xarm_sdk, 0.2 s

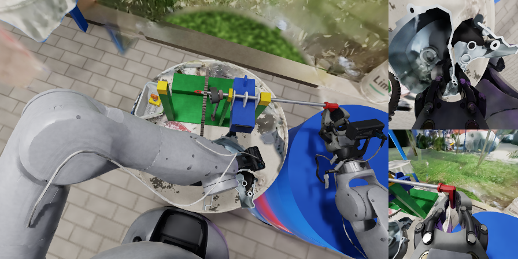R 554 -304 226, 91 41 -6, 41 -91 -1, 15. L 320 -93 57, 10 -23 -97, -84 -55 5, 7. Camera 233 -4 805, 27 8 -96, 28 -96 0
right.set_servo_cartesian([554.5, -303.9, 226.0, -167.3, -86.6, 11.5])
right.set_gripper_position(105)
left.set_servo_cartesian([320.4, -92.8, 56.8, 177.2, -14.5, -56.2])
left.set_gripper_position(51)

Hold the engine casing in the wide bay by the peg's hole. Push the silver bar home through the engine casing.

right.set_servo_cartesian([554.4, -303.9, 225.7, -167.2, -86.6, 11.4])
right.set_gripper_position(0)
left.set_servo_cartesian([318.2, -94.2, 63.8, 177.4, -14.6, -56.2])
left.set_gripper_position(0)
